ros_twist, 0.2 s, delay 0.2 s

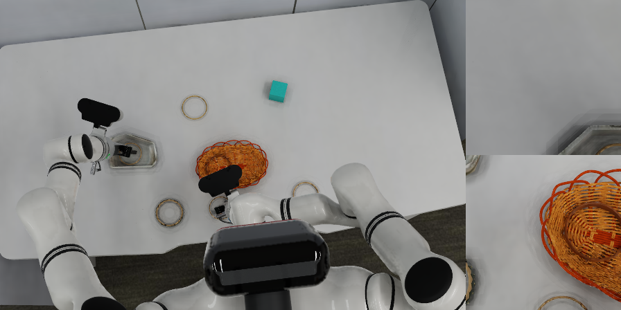R 267 26 12, 29 8 -95, 29 -96 1, 11. L 443 288 18, 28 -12 -95, -39 -92 0, 12. Camera 17 49 1366, 27 -3 -96, -12 -99 0

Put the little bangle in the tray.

right_twist: {linear: {x: -0.001, y: -0.002, z: 0.063}, angular: {x: 0.00, y: 0.00, z: 0.00}}
right_gripper: {position: 0.012}
left_twist: {linear: {x: -0.031, y: -0.026, z: 0.064}, angular: {x: 0.02, y: 0.00, z: -0.04}}
left_gripper: {position: 0.017}
